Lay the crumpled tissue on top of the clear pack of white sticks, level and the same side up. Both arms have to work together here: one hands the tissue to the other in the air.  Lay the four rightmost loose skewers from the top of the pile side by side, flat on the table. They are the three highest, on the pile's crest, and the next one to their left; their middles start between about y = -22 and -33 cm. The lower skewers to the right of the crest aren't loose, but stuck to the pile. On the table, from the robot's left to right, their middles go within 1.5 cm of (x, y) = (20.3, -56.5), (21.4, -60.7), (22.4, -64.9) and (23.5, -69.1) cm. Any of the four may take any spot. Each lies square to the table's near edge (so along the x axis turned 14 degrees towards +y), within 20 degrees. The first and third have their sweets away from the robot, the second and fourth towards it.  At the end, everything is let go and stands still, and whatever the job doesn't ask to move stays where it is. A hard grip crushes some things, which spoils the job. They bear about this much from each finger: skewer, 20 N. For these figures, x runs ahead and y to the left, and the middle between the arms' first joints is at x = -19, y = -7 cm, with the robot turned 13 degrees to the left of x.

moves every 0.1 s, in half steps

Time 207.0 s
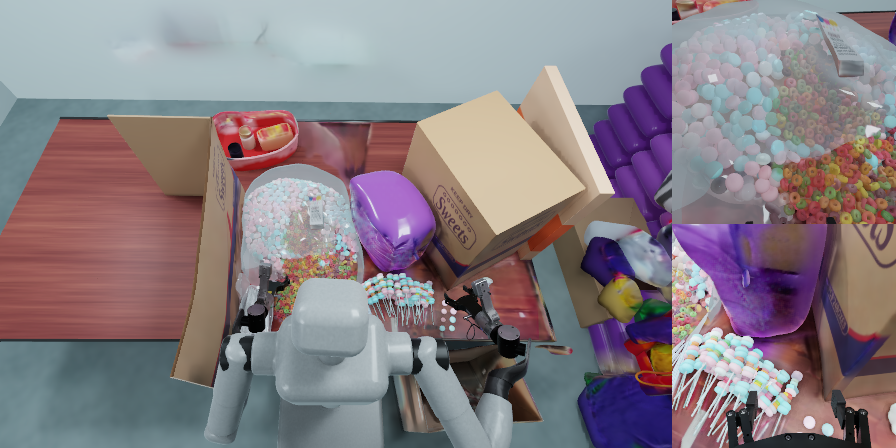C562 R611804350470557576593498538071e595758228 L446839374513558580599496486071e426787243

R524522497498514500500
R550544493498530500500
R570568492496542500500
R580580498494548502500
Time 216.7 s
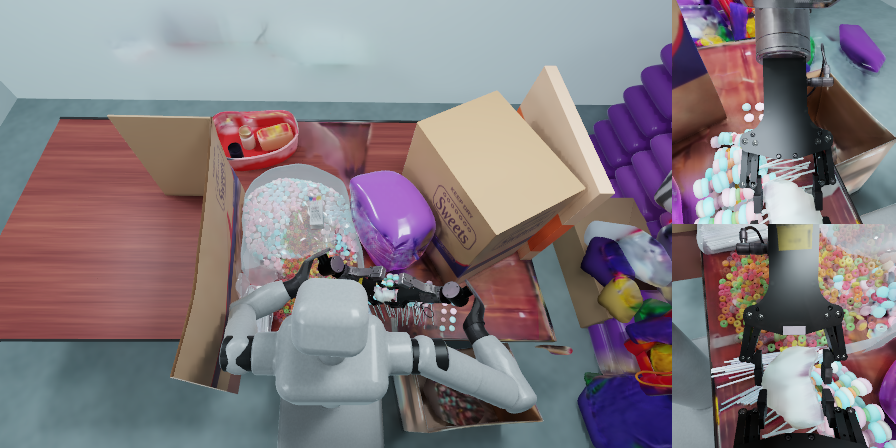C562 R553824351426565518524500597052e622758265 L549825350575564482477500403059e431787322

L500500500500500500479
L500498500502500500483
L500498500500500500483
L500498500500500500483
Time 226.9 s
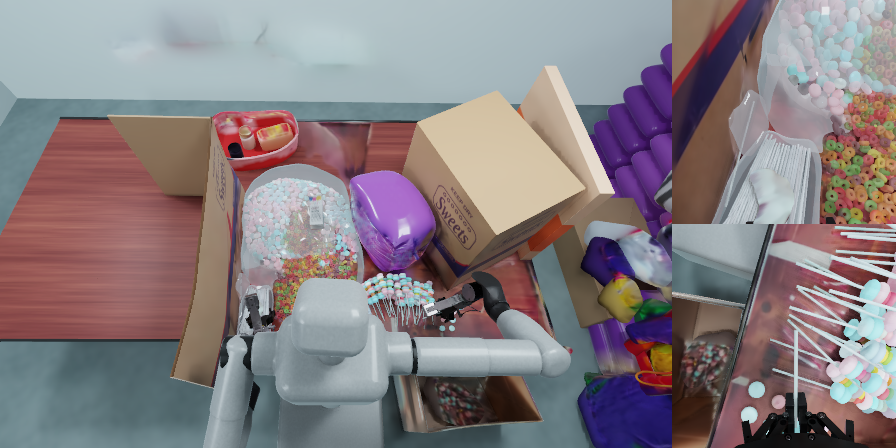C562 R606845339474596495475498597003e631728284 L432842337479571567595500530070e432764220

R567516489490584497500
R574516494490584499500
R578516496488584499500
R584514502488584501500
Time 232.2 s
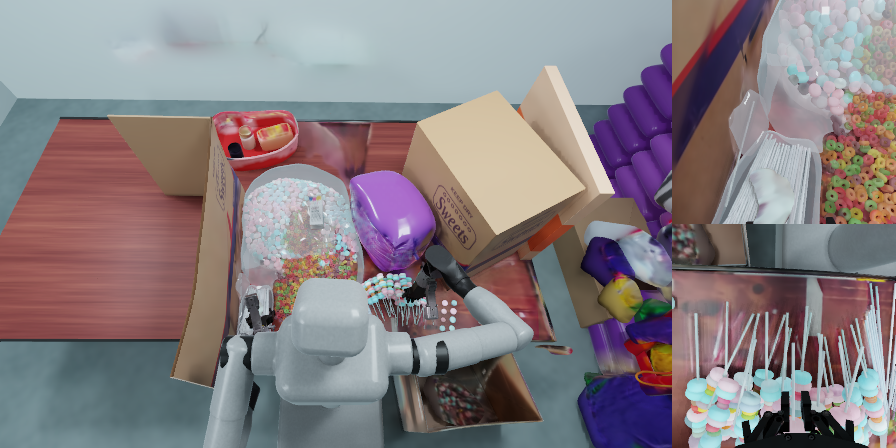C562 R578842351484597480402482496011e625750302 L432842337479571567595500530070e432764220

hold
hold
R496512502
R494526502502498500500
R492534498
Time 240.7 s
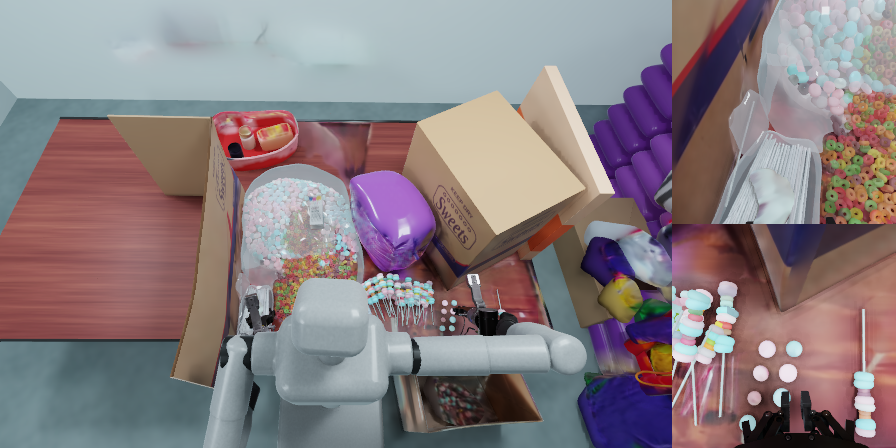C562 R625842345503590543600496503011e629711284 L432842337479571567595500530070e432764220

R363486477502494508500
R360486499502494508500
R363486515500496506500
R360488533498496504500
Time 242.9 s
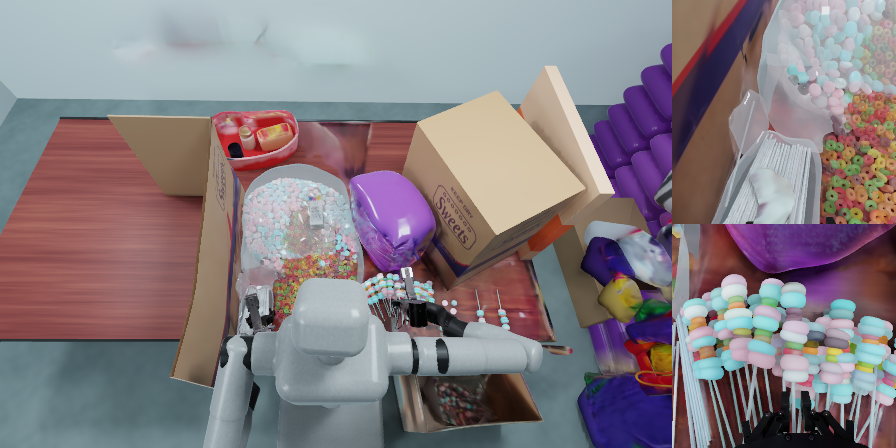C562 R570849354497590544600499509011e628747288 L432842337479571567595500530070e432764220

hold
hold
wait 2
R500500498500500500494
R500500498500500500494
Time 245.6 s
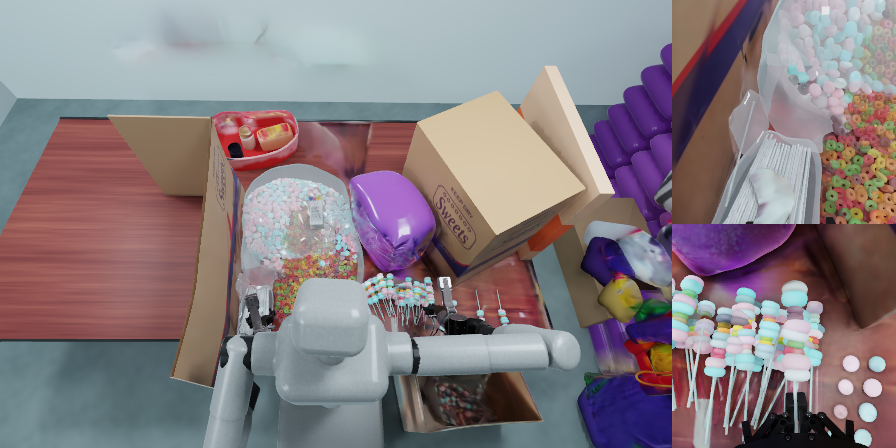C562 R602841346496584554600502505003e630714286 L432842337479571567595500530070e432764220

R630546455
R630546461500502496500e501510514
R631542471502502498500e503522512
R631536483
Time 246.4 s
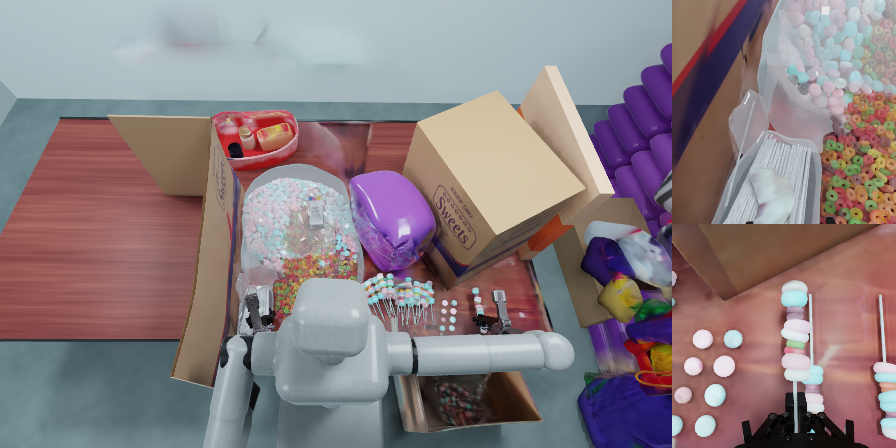C562 R653853341498583555600500503003e631725286 L432842337479571567595500530070e432764220

R607528519502504498500
R573542516
R547554514
R519548511
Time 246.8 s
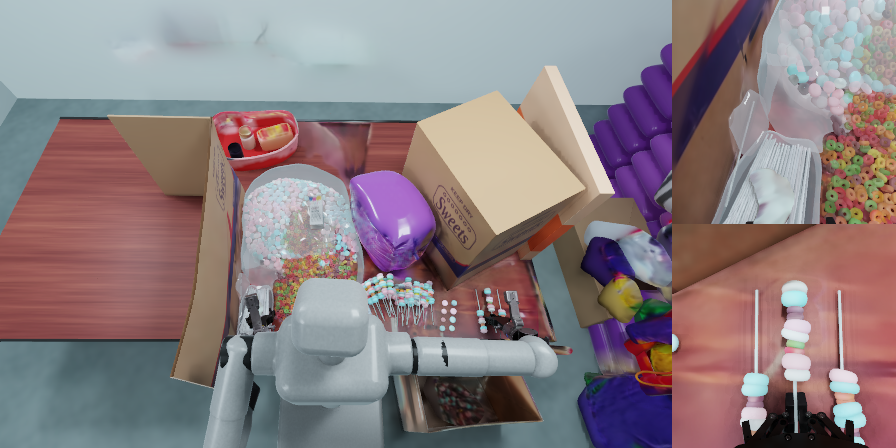C562 R666862344499583556600500501003e630739284 L432842337479571567595500530070e432764220

R512536509
R506518506
R502506502
hold
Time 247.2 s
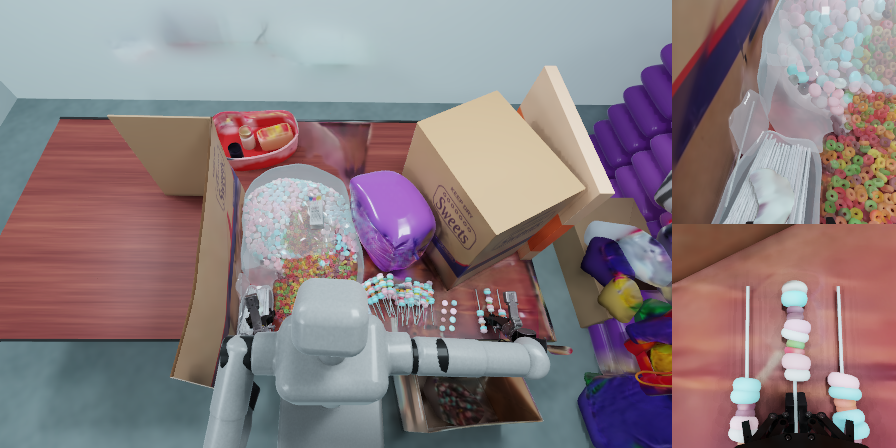C562 R667865345500583556600500501003e629744284 L432842337479571567595500530070e432764220

hold
hold
R500500500500500500509
R500500500500500500509
R500500500500500500507
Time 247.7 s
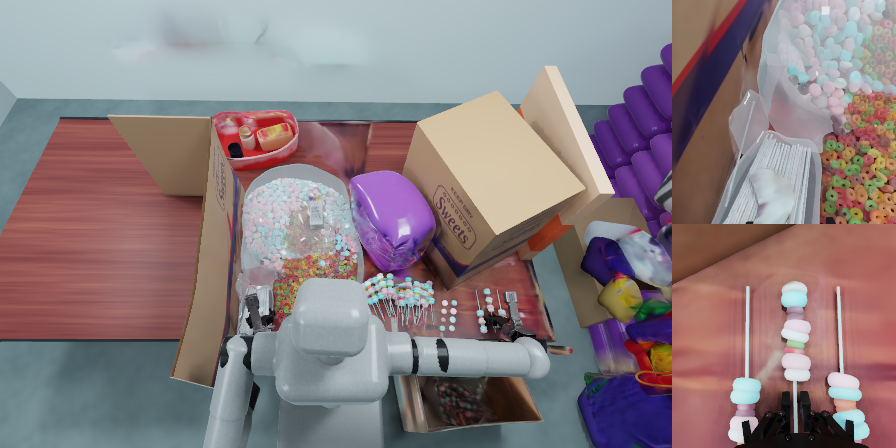C562 R667865345500583556600500501010e629744284 L432842337479571567595500530070e432764220

hold
hold
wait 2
R495472482
R492444462
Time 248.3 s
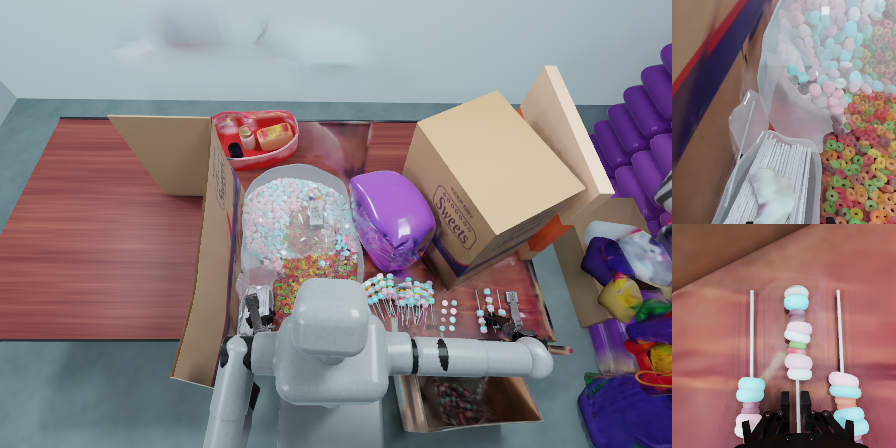C562 R666861344500582557600500501011e630739284 L432842337479571567595500530070e432764220

R456430454494498500500
R414434458490498501500
R377448478490496503500
R367462491490496501500
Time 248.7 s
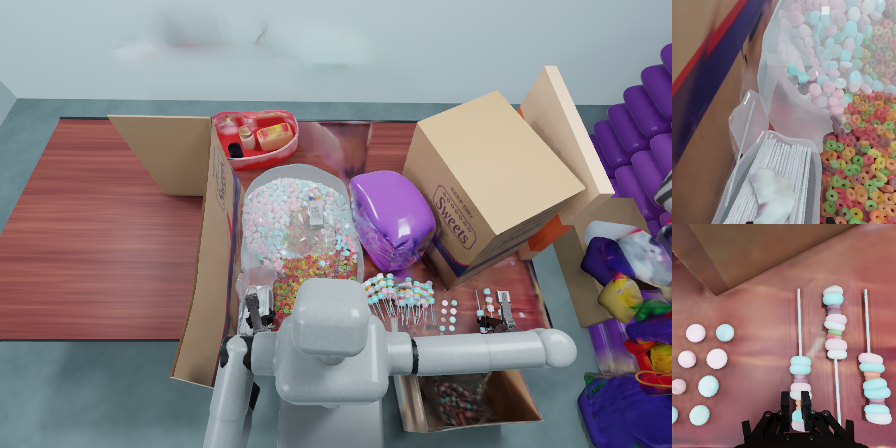C562 R649849338500585553600499502011e630718287 L432842337479571567595500530070e432764220

R360468501492498502500
R360468507492498502500
R358470513494498502500e487460521
R359472519494498502500e491474518
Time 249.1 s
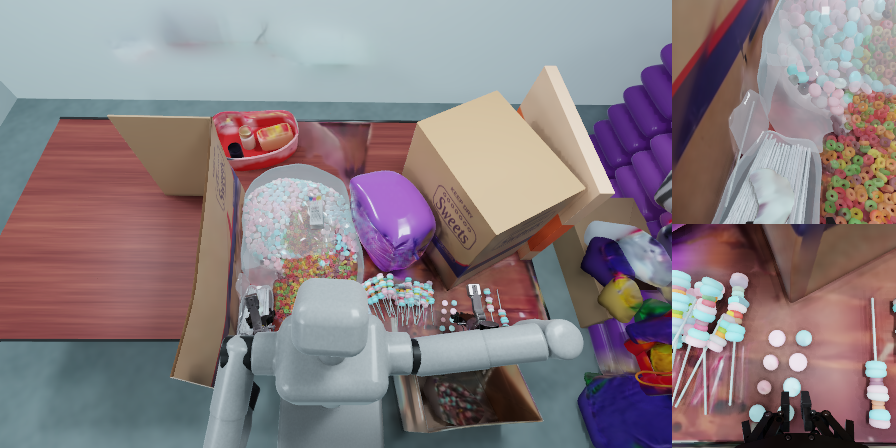C562 R622843340500587549600499502011e628709290 L432842337479571567595500530070e432764220

R359480517492500502500
R361482525494502502500
R358486537496504502500
R358488543496504504500
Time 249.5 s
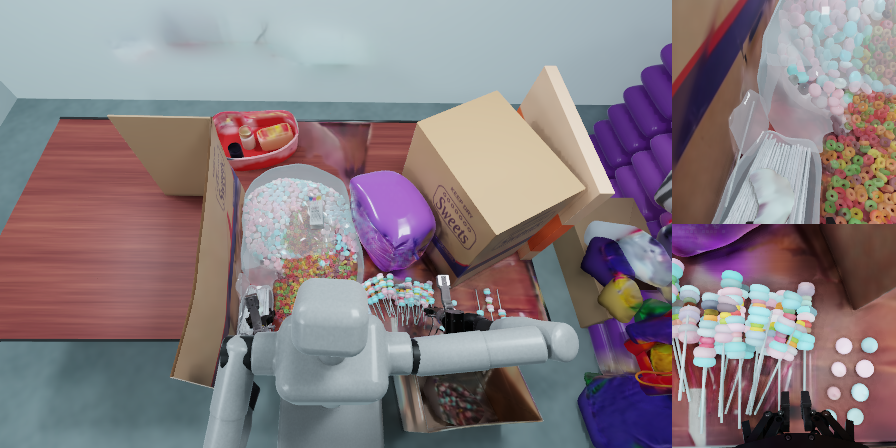C562 R596841345502590543600498500011e629716289 L432842337479571567595500530070e432764220

R356490547496506506500
R358490551496506504500
R366496547500506506500
R378500544506504508500
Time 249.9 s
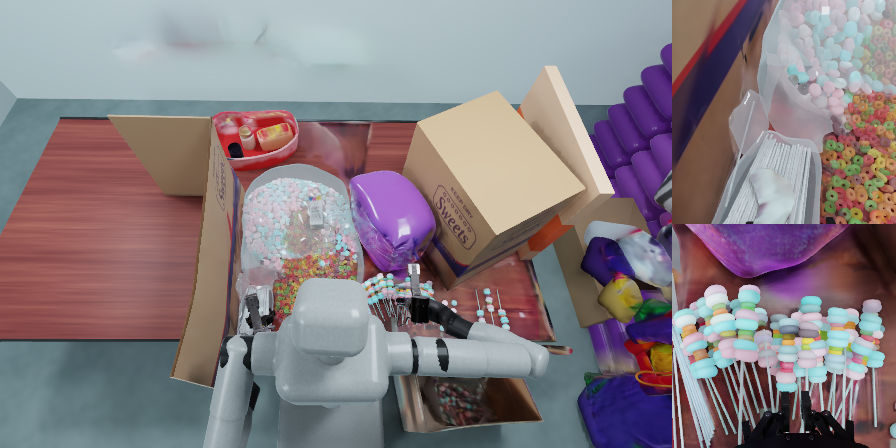C562 R574840353504591541600498497011e629743284 L432842337479571567595500530070e432764220

R407506529506502506500
R431512518e456598492
R464510508e471556489
R486504501
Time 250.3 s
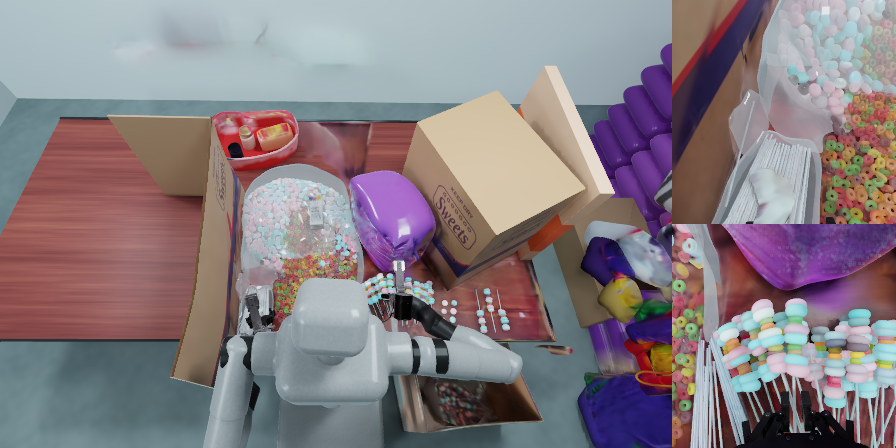C562 R560841357501590543600500496011e622764283 L432842337479571567595500530070e432764220

hold
hold
hold
R500516498
R500530498
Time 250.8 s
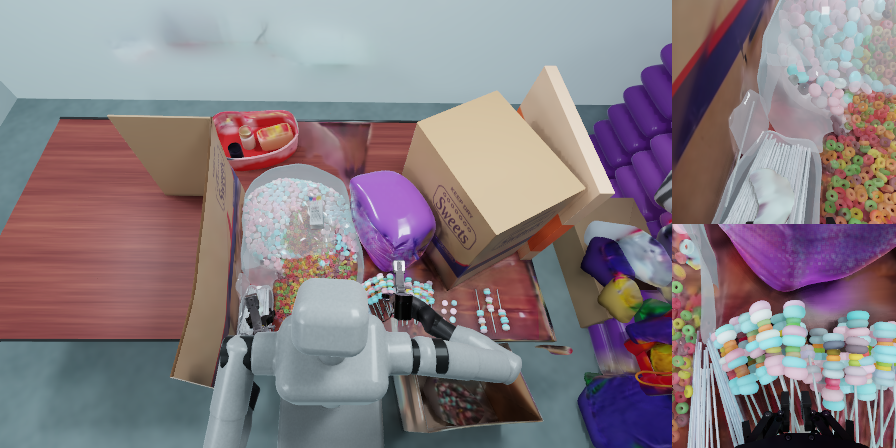C562 R560843358502590544600500496011e621764283 L432842337479571567595500530070e432764220

R498536494
R498534494
R498528496
R498522496
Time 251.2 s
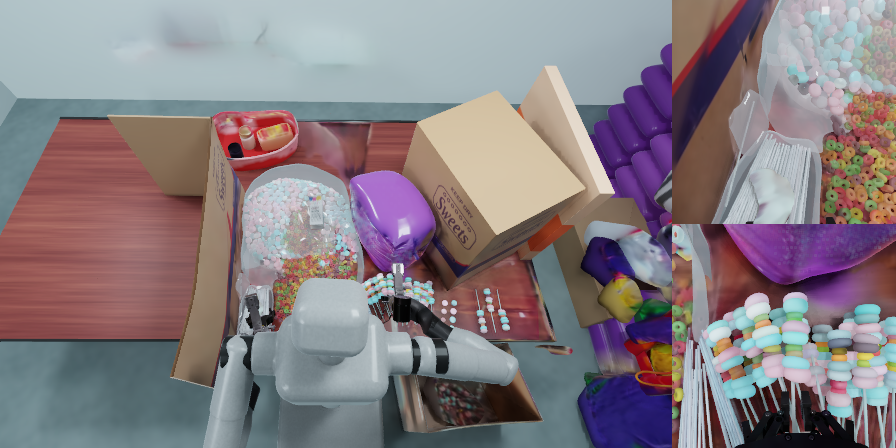C562 R560849357502590543600500496011e620766282 L432842337479571567595500530070e432764220

R498512496
R498504496
hold
hold
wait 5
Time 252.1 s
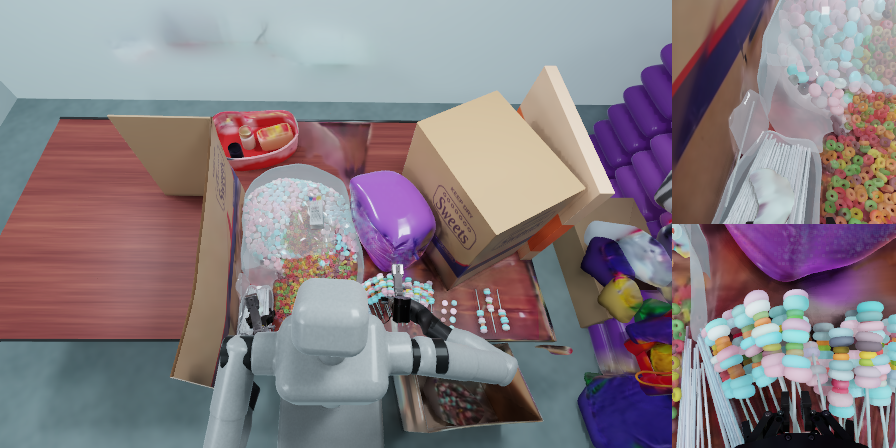C562 R560850357502590543600500496011e620767282 L432842337479571567595500530070e432764220

R500500500502500500494
R500500500502500500494
hold
hold
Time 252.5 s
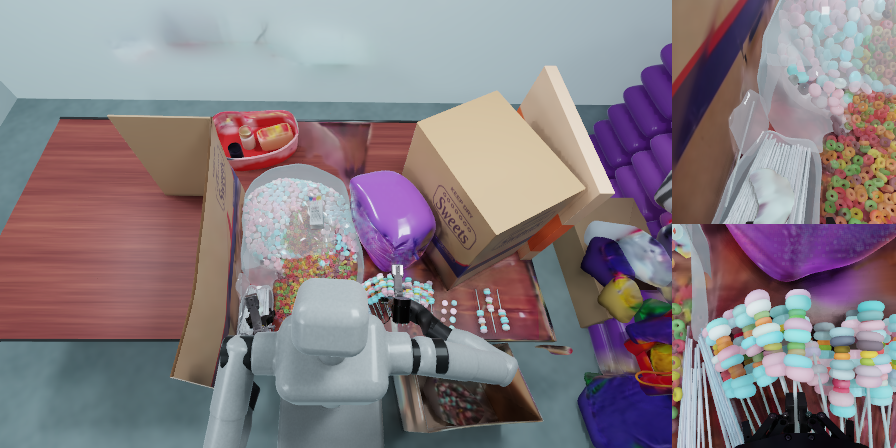C562 R560850357502590544600500496003e620766282 L432842337479571567595500530070e432764220

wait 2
R500480500
R500458500
R500442504
R502440504
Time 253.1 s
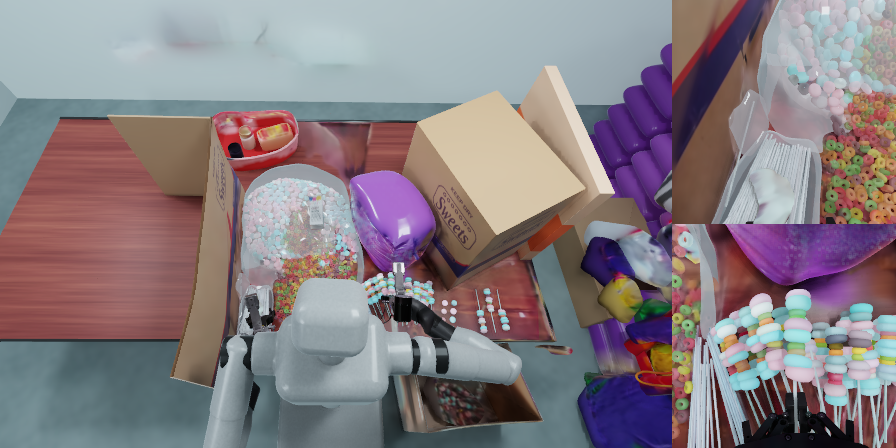C562 R560842356502590543600500496003e621764282 L432842337479571567595500530070e432764220

R502462506
R502486506
hold
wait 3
R534498492502498500500
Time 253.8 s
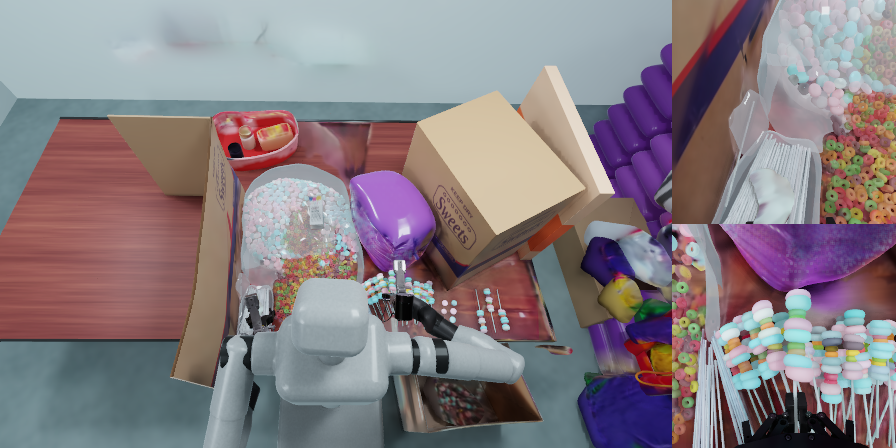C562 R561838356501590544600501496003e623758283 L432842337479571567595500530070e432764220

R567498483506496500500
R609498470508492496500
R626500459506490496500
R640506457506490494500
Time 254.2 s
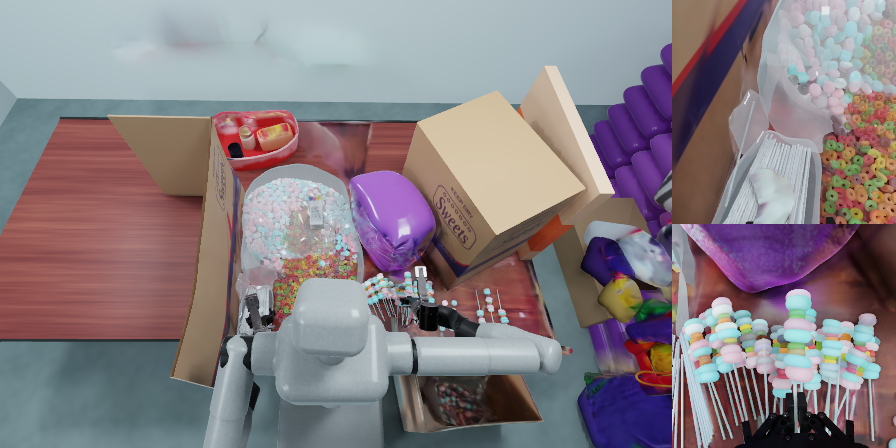C562 R580837353497586551600503501003e630729286 L432842337479571567595500530070e432764220

R642516453504492494500
R642530449502494494500
R638536451504496494500e488462531
R634544453e497498516
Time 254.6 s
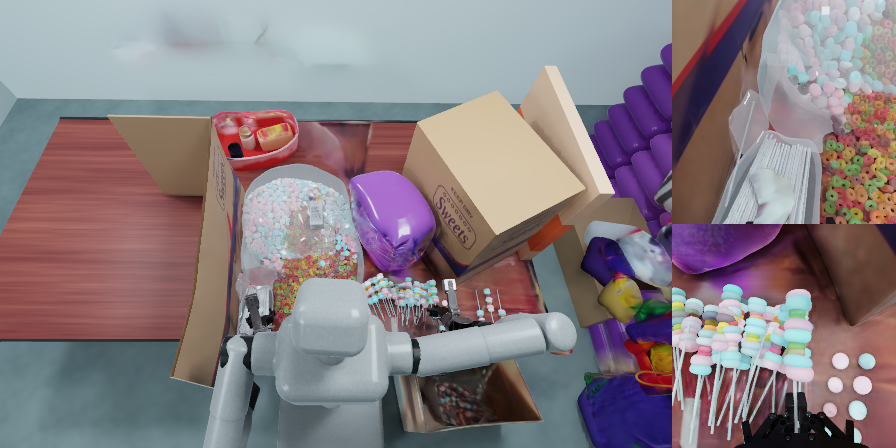C562 R606842345496584555600501505003e628712294 L432842337479571567595500530070e432764220

R630550453500500496500
R631548469502504498500
R631546481
R620544502502504498500
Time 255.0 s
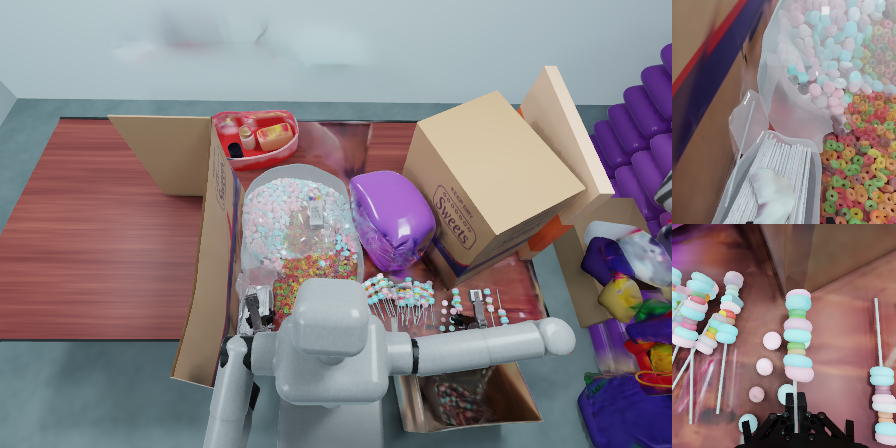C562 R631851340497583556600501504003e629718291 L432842337479571567595500530070e432764220

R609544516500506498500
R573548522
R549554522
R521550513
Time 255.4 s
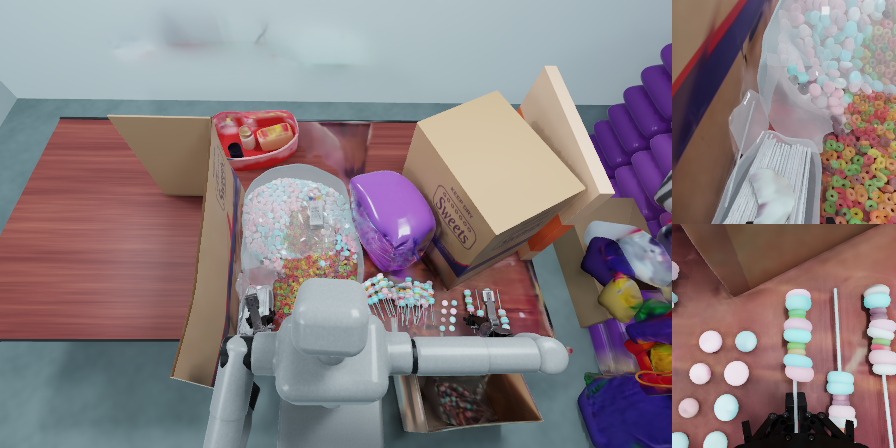C562 R644862343499584555600500502003e631730285 L432842337479571567595500530070e432764220

R512536509
R504518506
R502506502
hold
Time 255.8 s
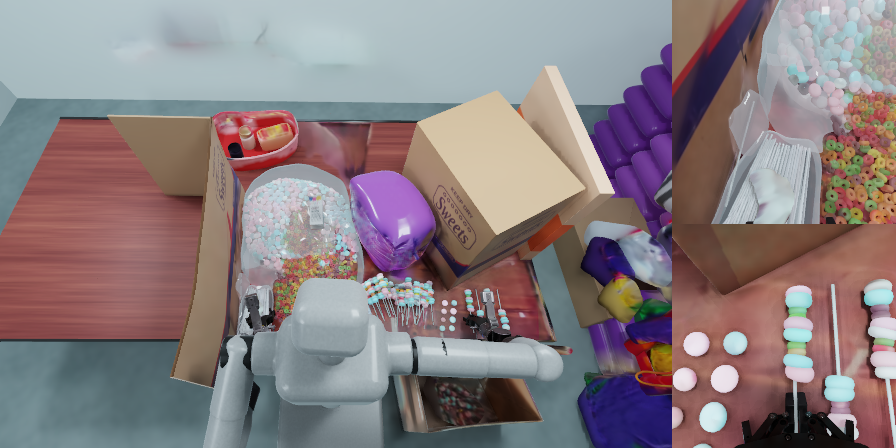C562 R645865344499583556600500501003e630736282 L432842337479571567595500530070e432764220

hold
hold
R500500500500500500509
R500500500500500500509
R500500500500500500507
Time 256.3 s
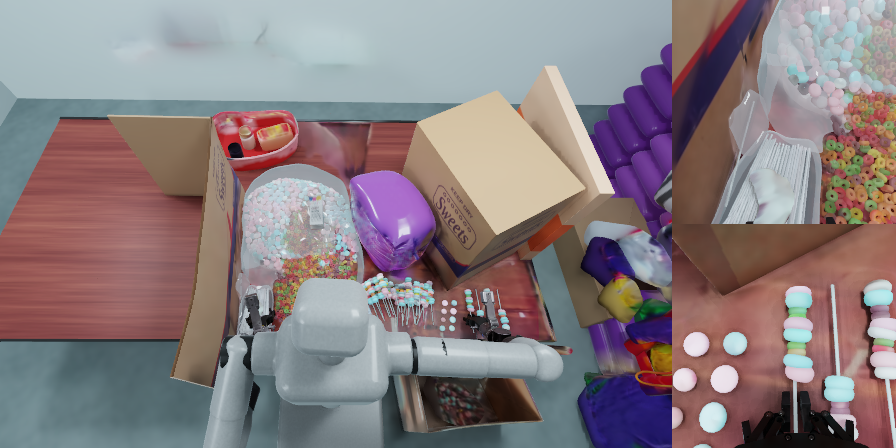C562 R645865344499583556600500501010e630736282 L432842337479571567595500530070e432764220

hold
hold
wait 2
R499474482
R500446466502500500500
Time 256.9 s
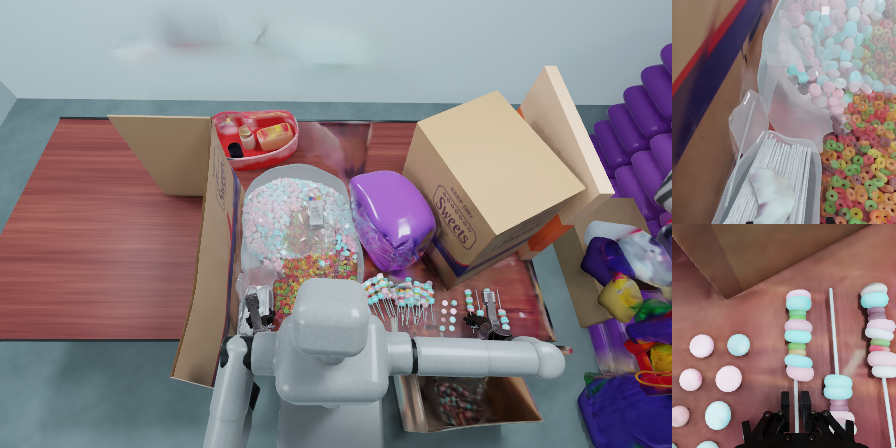C562 R645861343499582557600501500011e630732284 L432842337479571567595500530070e432764220

R503422444504500498500
R502410430504498498500
R500414430504498500500
R503420438506498500500
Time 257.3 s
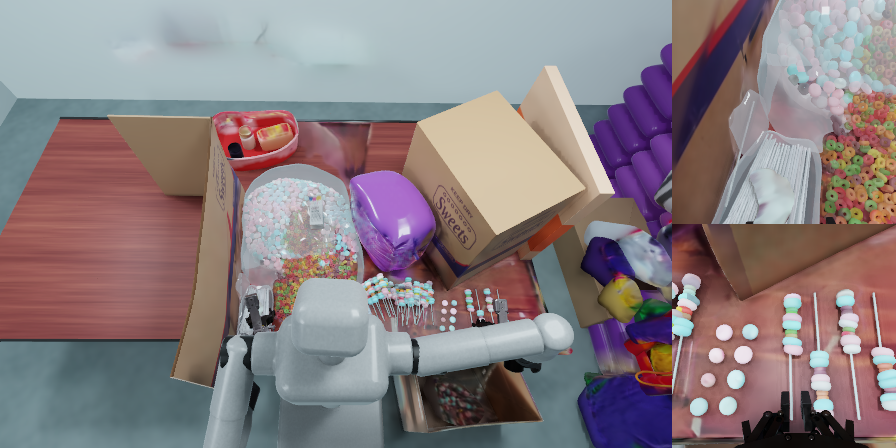C562 R646845334499579562600500501011e629716294 L432842337479571567595500530070e432764220

R501438450504500500500
R504452462502500498500
R501474480
R502492492
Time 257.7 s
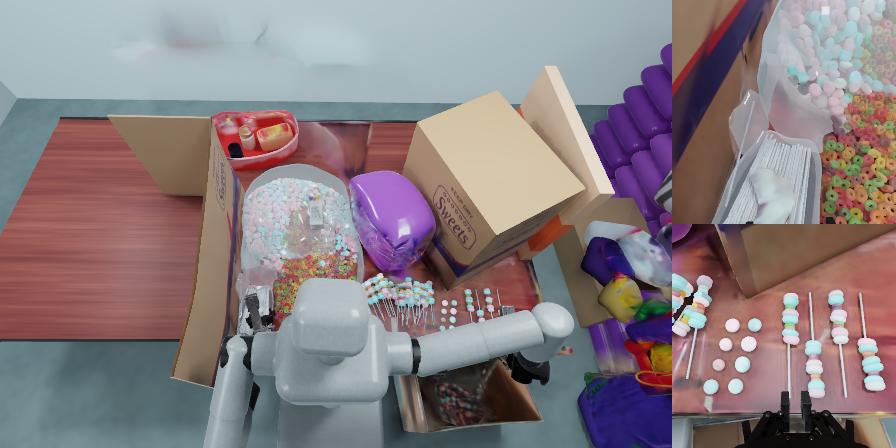C562 R646835327499577564600500501011e627709298 L432842337479571567595500530070e432764220

hold
hold
hold
hold
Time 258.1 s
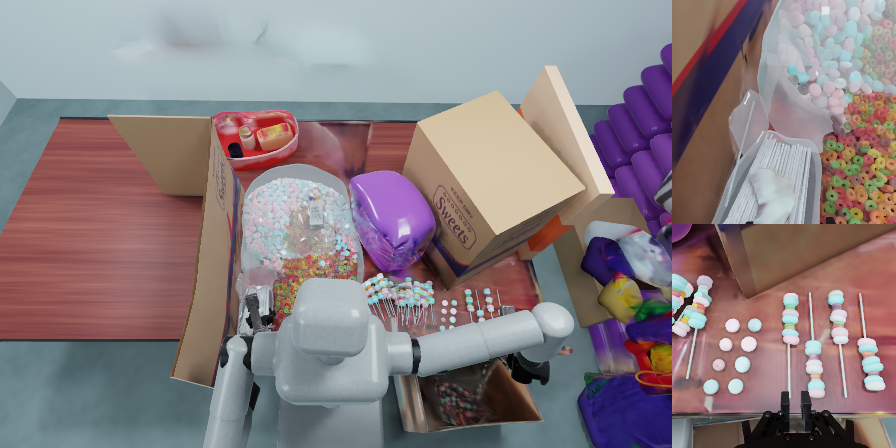C562 R646835327500577564600500501011e627709298 L432842337479571567595500530070e432764220

hold
hold
hold
hold
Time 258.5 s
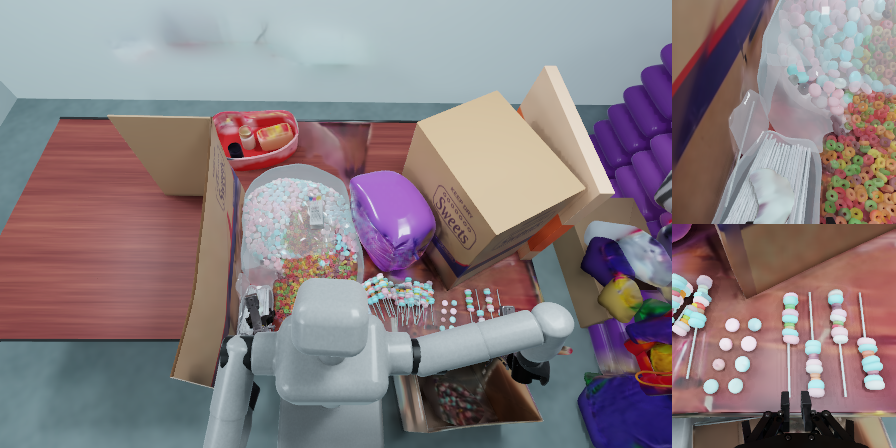C562 R646835327500577564600500501011e627709298 L432842337479571567595500530070e432764220

hold
hold
hold
hold
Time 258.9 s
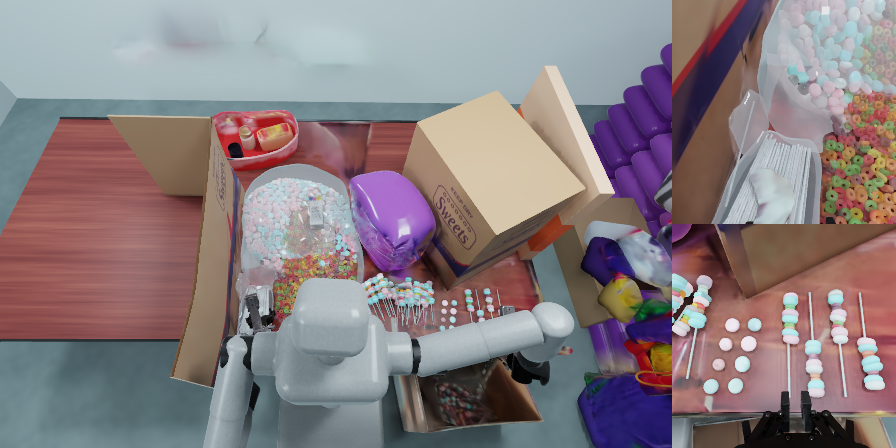C562 R646835327500577564600500501011e627709298 L432842337479571567595500530070e432764220

done
